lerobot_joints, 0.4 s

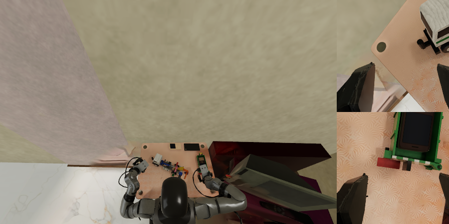R joints -42 -96 67 -36 98 21 -35, 230 -234 83, 52 -3 -86, 24 -95 18, 68. L joints -4 45 23 -49 15 56 -63, 277 216 175, 77 -27 -58, -59 -65 -47, 58. Camera -55 50 1145, 64 0 -77, 2 -100 2
{"right_j1.pos": -41.7, "right_j2.pos": -95.7, "right_j3.pos": 66.7, "right_j4.pos": -35.5, "right_j5.pos": 98.1, "right_j6.pos": 20.7, "right_j7.pos": -34.6, "right_grip.pos": 85, "left_j1.pos": -3.7, "left_j2.pos": 44.6, "left_j3.pos": 23.1, "left_j4.pos": -48.6, "left_j5.pos": 15.3, "left_j6.pos": 56.3, "left_j7.pos": -63.3, "left_grip.pos": 72}

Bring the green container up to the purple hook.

{"right_j1.pos": -55.1, "right_j2.pos": -84.5, "right_j3.pos": 64.4, "right_j4.pos": -13.4, "right_j5.pos": 101.7, "right_j6.pos": 39.2, "right_j7.pos": -30.6, "right_grip.pos": 100, "left_j1.pos": -17.3, "left_j2.pos": 51.9, "left_j3.pos": 8.5, "left_j4.pos": -28.3, "left_j5.pos": 12.3, "left_j6.pos": 52.1, "left_j7.pos": -67.8, "left_grip.pos": 50}
